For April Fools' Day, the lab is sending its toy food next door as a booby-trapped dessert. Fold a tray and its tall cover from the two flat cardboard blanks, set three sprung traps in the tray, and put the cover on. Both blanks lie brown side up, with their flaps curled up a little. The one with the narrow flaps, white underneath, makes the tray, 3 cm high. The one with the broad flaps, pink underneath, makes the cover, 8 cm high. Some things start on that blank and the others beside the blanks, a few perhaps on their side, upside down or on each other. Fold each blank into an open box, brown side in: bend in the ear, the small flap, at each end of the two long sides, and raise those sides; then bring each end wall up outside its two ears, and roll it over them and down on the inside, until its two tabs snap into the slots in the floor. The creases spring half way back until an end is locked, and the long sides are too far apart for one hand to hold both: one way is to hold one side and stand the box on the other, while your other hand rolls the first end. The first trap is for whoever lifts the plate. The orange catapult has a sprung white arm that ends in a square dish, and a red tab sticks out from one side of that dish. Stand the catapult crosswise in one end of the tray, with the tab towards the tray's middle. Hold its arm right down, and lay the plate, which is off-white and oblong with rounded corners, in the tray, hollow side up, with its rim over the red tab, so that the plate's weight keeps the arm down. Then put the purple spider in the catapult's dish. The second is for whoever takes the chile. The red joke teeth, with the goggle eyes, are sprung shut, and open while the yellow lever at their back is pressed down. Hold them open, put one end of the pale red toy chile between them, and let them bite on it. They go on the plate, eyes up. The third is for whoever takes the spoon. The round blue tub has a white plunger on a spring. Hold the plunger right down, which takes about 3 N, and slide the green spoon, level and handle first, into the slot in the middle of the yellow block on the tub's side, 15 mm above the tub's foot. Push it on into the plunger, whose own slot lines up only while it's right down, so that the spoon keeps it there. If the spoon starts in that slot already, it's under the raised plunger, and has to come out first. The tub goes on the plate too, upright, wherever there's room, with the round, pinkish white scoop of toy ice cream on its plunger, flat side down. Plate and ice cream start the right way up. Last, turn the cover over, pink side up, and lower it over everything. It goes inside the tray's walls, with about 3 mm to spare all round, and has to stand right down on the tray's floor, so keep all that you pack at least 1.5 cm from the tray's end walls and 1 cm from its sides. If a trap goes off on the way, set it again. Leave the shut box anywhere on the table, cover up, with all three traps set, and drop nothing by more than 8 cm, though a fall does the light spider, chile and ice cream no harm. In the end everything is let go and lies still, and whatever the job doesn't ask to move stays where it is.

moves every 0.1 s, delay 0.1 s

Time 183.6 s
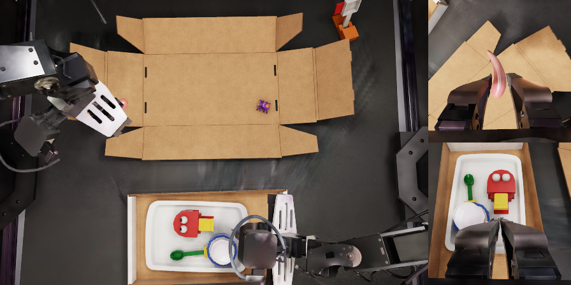C583 R513659226431572503498502400000 L460653278505600497573495432018

R473514502 L510501462502515500490
R480517502 L509501462502516500490
R485516501 L508501464502515500490
R489508502 L508502463502515500490
R492499501 L508502463502515500490
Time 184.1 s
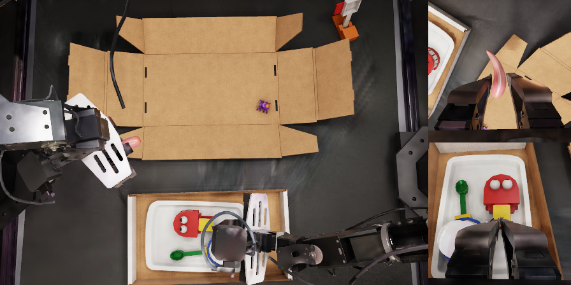C583 R505668226431572503496501400000 L465652262506600499554496416018

R494495502 L508502465502513500490
R493498501 L510502464502514500490
R493503501 L512502462502515499490
R493504501 L513501464502514499490
R494503502 L513502463502515499490
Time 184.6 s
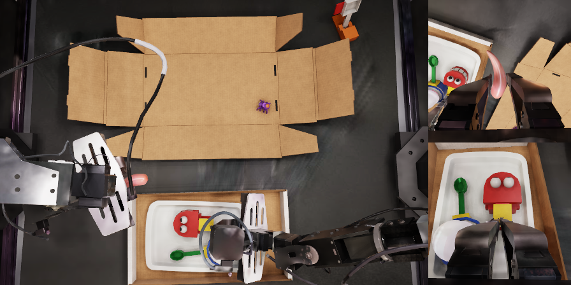C583 R504670226431572503497501400000 L468653246507600501533498406018

R495504502 L513502462502516499490
R496503503 L513502467502514499490
R497505503 L512510469503516499490
R499507503 L512517471503519499490
R500505503 L509514479502514499490
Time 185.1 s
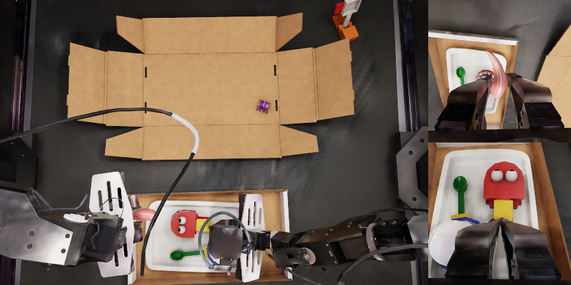C583 R503673225430571502497500400000 L472655232509600502510501401018

R501505504 L507518489501508499490
R501505504 L506521497501505499490
R501505504 L503524500502505500490
R502505504 L500523502502504501490
R502505503 L499520501501503502490
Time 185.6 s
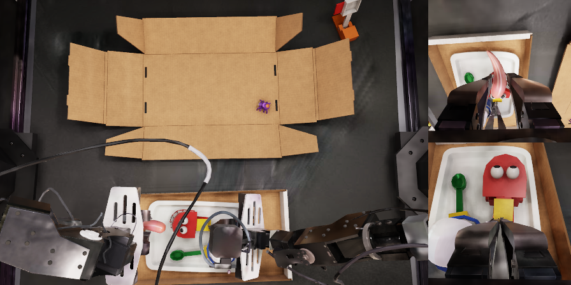C583 R503675225429570502497500400000 L475662228512599502497502400018

R502504503 L498515501501502502490
R502504502 L499513501
R502502503 L499512501
R502502503 L499513500
R501503502 L498513501
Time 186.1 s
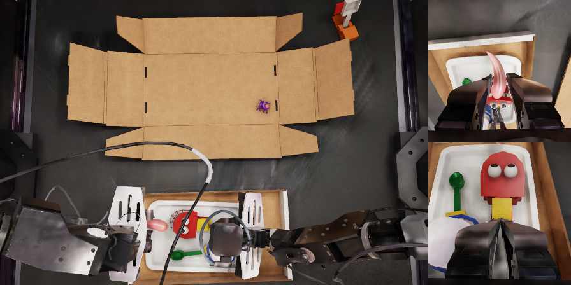C583 R503676226429571503497501400000 L475667228512599502495503400018

L498514501
L498512501
L498508501
L498506502
L498505501
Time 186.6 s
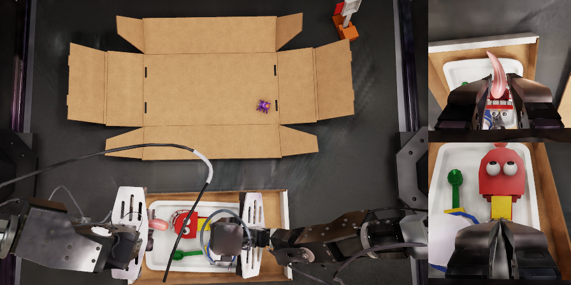C583 R504676226430571503497501400000 L475670228512599502495503400018

L499504501
L498505501
L499504501
L499502501
hold
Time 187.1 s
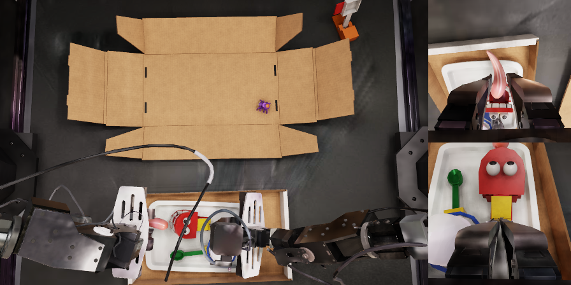C583 R504676226430571503497501400000 L475671228511599503494503400018

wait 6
L503503500
L505505499
L509503499
L511501498
L512499499
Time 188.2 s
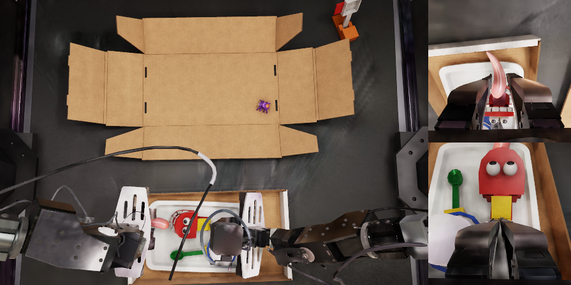C583 R504676226430571503496501400000 L475673228509600503494504400018

L513498499
L514499499
L513499499
L510498500
L508496500
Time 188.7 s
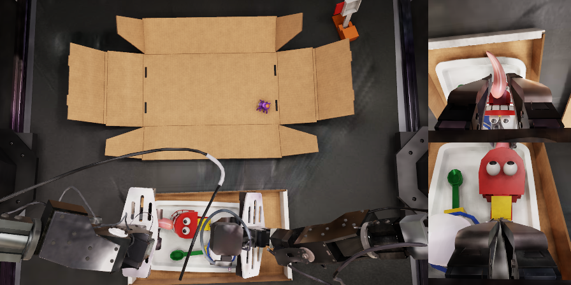C583 R504676226430571503496501400000 L477674228509600503494504400018

L507496500
L507496500
L507496500
L505497501
L504498500
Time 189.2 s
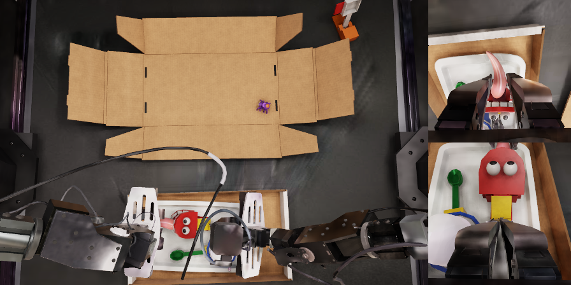C583 R504676226430571503496501400000 L479674228510599503494504400018

L502498499
hold
hold
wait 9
R500495500
R499488500
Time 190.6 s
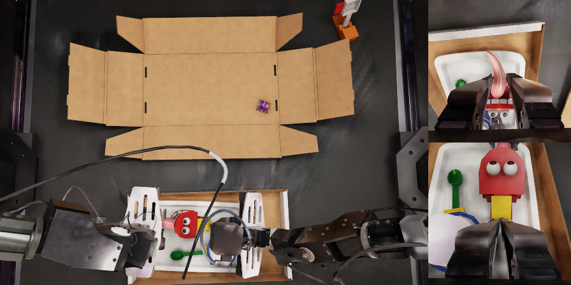C583 R504676226430571503496501400000 L479673228510599503494503400018

R498484500
R497481499
R496480499
R495477498
R497484497
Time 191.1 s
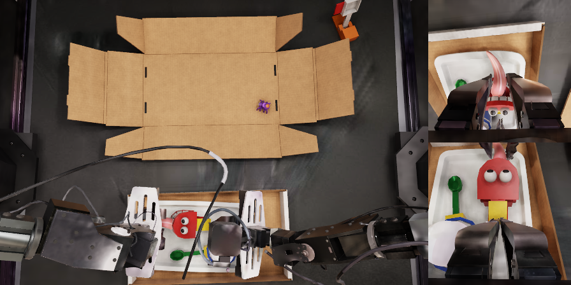C583 R503672227431572504496502400000 L479673228510599503494503400018

R497488497
R498492497
R498493496
R498493496
R498494497
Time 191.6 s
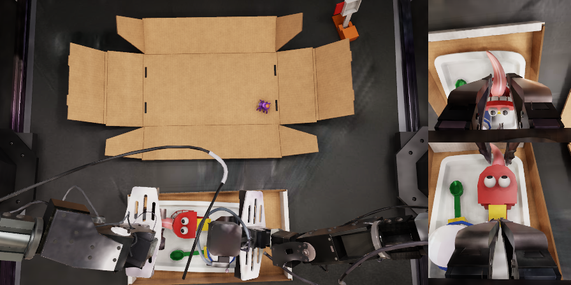C583 R503670227431572504495501400000 L479673228510599503494503400018

R499495497
R499497498
R499498498
R500500498
hold
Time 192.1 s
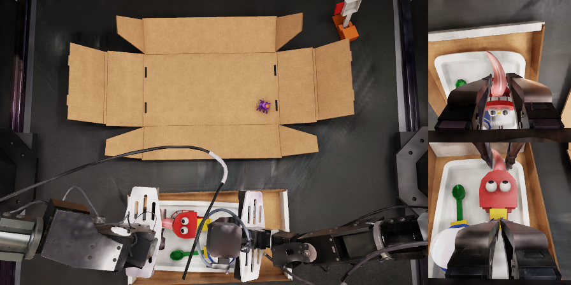C583 R503668227430571504496501400000 L479673228510599503494503400018

hold
hold
R504485499 L500501501
R508470498 L499503500
R511467497 L500503500
R516470504497503498514 L500502500500500500514
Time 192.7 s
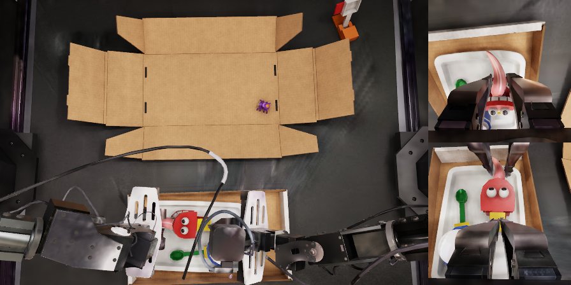C583 R504662227429570504497502400000 L479673228511599503494503400018

R521473511495505496506 L499502500500500500514
R522476516495506495500 L498503500500500501512
R525488527493509493500 L498503501
R528499534492510492505 L498503501
R529504537492511491506 L498503500
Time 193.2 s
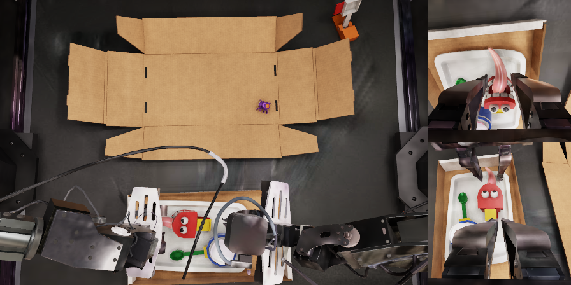C583 R511649232432574504491497400003 L480673228511599503494503400031

R521506525495508493505 L498502501
R521507524494507493505 L497494500
R525509527494507492500 L497486500
R528509535493510492500 L498480499
R520508526494508494500 L501481498
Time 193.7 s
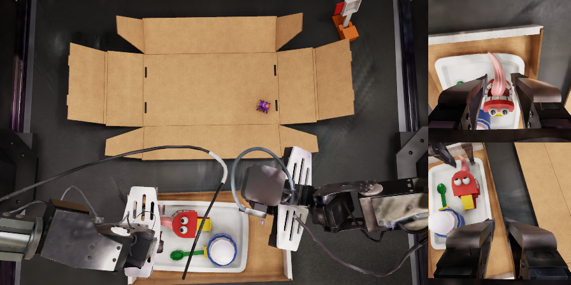C583 R520648245440580504479490403010 L478673228508600503495504400031

R521509525494507493505 L503477498
R525509527494507492505 L504472496
R528508535493509491500 L503468496499500497500
R521508525494508493500 L504476496499501497500
R521510524494508493505 L504484496498488497500
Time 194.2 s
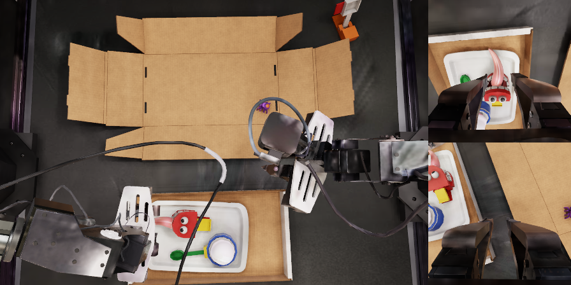C583 R528648258447585504467484407015 L477665228508600504495504400031

R524509525493507492505 L504491497497475497500
R528509533493509492500 L504492497496467497500
R521508525494508494500 L505491496497477497500
R521509523494507493505 L505492497497477497500
R523509525494507492505 L505492497496472496500
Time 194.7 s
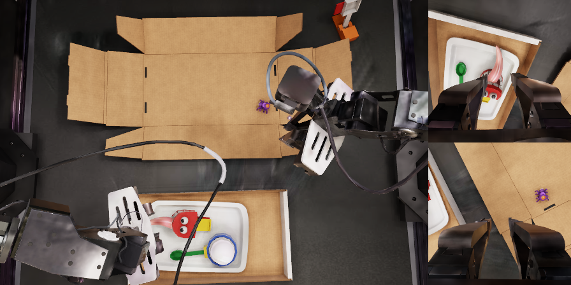C583 R536648270455589503456480412020 L477664228508600504531501405031

R527508533493510491500 L505492497496466496500
R519505524495507494500 L504493498497477497500
R517504524496507495500 L504493497497477497500
R519504526496507494500 L504493497496471497500
R524503534495510493500 L504494498496466497500
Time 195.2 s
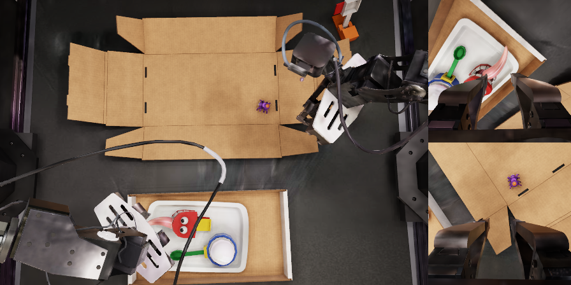C583 R546650281464593501445480419024 L477663228508600504568497427031

R517504525496508494500 L504493498497477497500
R517505525496508494509 L504493498497477497500
R520507526496508492509 L504493498496471497500
R525507534496510491505 L504493498496466497500
R518508525497507493500 L504493498497477497500
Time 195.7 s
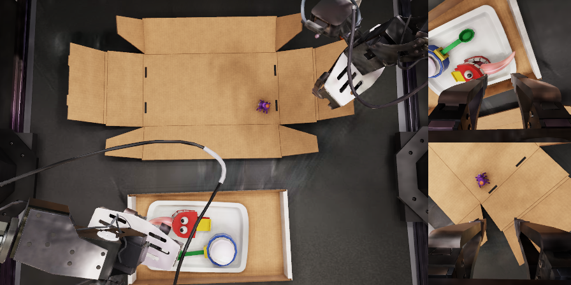C583 R554649293472596502433482428032 L477663228508600504594494465031

R517507524496507494505 L504493498497476497500
R519507527496507493505 L504493499496471497500
R525507533495510491500 L504493498496466496500
R519507524496507493500 L504493498497477496500
R518507524496507494500 L503494498497476497500
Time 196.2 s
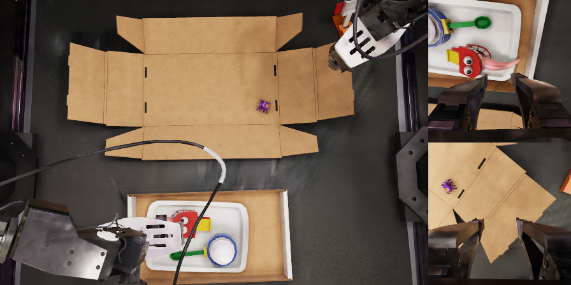C583 R563649306482598501423487437037 L477663228508600504599492510031

R520507527496508493500 L503494499496471497500
R525507534496511492500 L502495499496466497500
R519507524496508494500 L502494499497477497500
R519508524496508494509 L499487502497485496500
R520510527496508493508 L496481505497488495500
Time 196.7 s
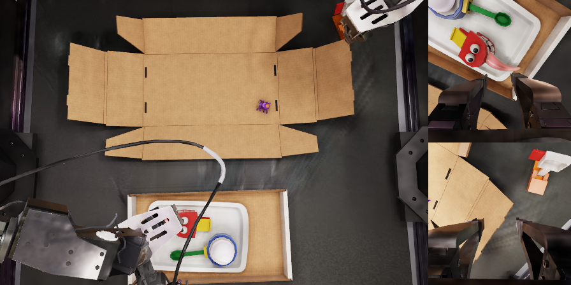C583 R571649317490600500416492447038 L478663228509600504587491548031

R525511533496510492505 L494477508496486494500
R519511523496508494500 L496482507497490495500
R515521518496507495500 L492488513497490495492
R513531516497506496500 L486493518497488495492
R513537518497506496500 L484493522496486494495
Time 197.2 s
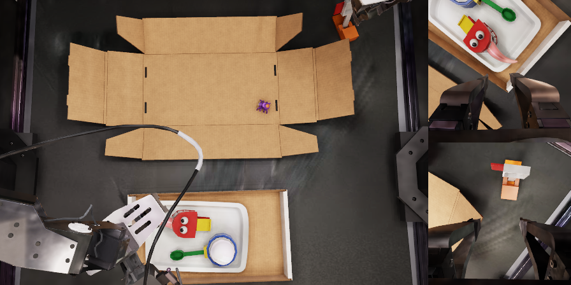C583 R578653327499600497410498457045 L474657231514599502578488562026

R511542513498505497500 L482495524495485494500
R506546505498502498500 L480496526495484494500
R503545499 L481497524495485494500
R503532496 L480498526495484494492
R503519495497501499500 L476498529494482493492
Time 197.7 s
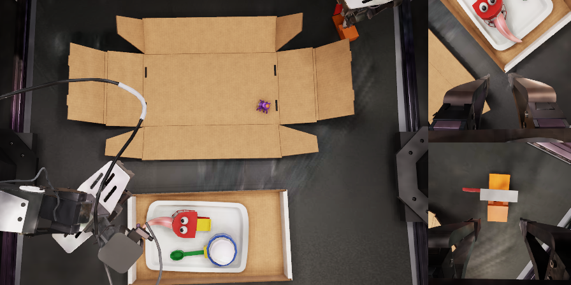C583 R580667333501600498408500461045 L464656241521598500562487578022

R503512495497500499500 L481499524495485494495
R503510495 L481499525496485495495
R503509495 L478500527495484495500
R503509495 L482500524496486495500
R503507496 L481500526496485495500
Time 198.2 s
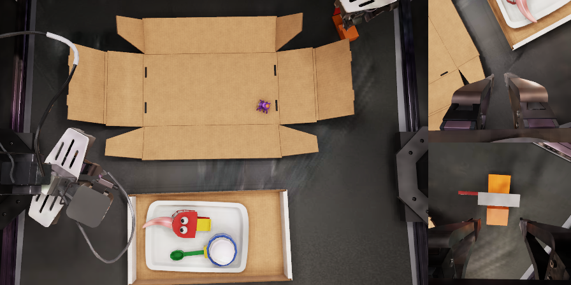C583 R580670332501600497408500461045 L454655252529596499541489590013

R502504498 L478501526495484495500
R501502499 L482500523496486495500
L483503522496486496495
L485505519496488496495
L486505519496488496500
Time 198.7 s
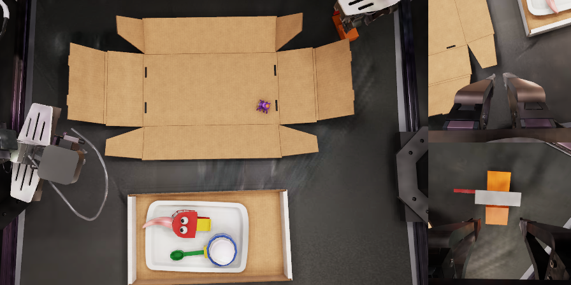C583 R581671331502600495408500461045 L445655261535594500521492597007

L490504514496490497500
L494508509497492497496
L498510506497493498500
L499511504497493498500
L500510504497494498500
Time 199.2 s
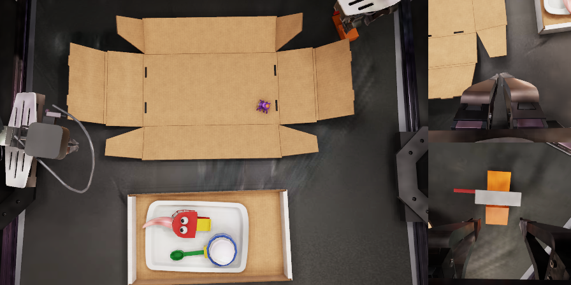C583 R581671331502600495408500461045 L441658265540592500508496600000

L500511504498494499500
L499511504498494499500
L499511503498495499500
L500508503498496499500
L500506502
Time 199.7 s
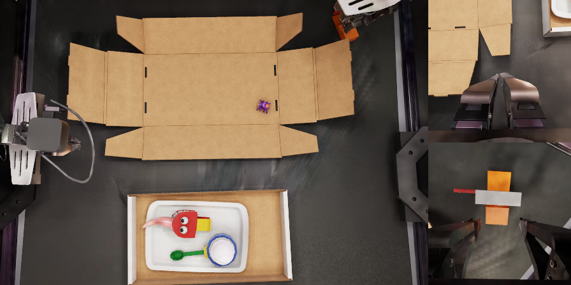C583 R581671331502600495408500461045 L441661266543590501501499600000

L500503502
L500503502
L500503501
L500503501
L500502501
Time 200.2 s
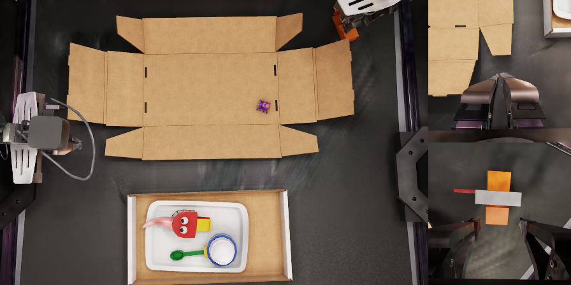C583 R581671331502600495408500461045 L441662267543590501499500600000

hold
hold
hold
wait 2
R500506500
R501511500
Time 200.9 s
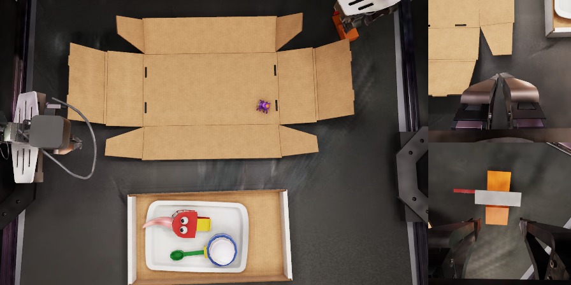C583 R581671331502600495408500461045 L441662267543590501499500600000

R500513500
R500511500
R500508500
R500507500
R500507500
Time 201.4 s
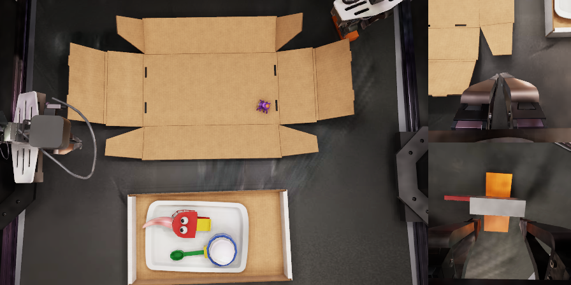C583 R581676331502600495408500460045 L441662267543590501499500600000

R501508500
R500508499
R500505499
R500503500
hold
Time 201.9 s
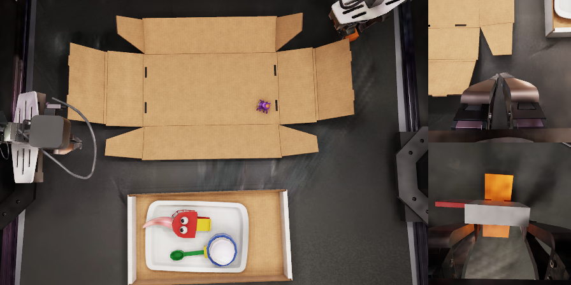C583 R581678331502600495408500460045 L441662267543590501499500600000

hold
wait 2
R500500500500501500460
R500500499500501500460
R501500500500500500469
R501500500500500500471
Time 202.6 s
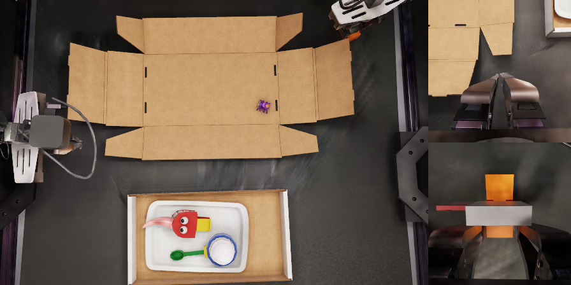C583 R581679331502600495408500461030 L441662267543590501499500600000

R501500500500500500471
R501500500500501500471
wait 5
R500480500
R500459499500502500490
R497439498501504500490
R493430498503505501490
R487445486503505501490
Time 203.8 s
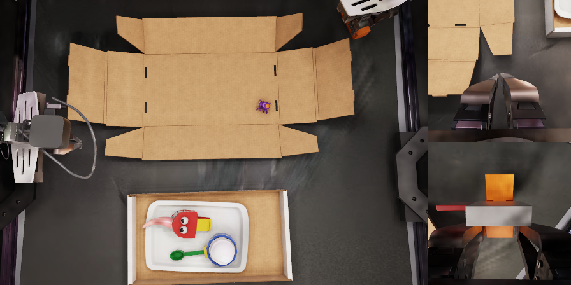C583 R582667329503600493406500465030 L441662267543590501499500600000

R481462474503504501490
R476474467502502501490
R482484475
R484490473501500501490
R484495468501502501490
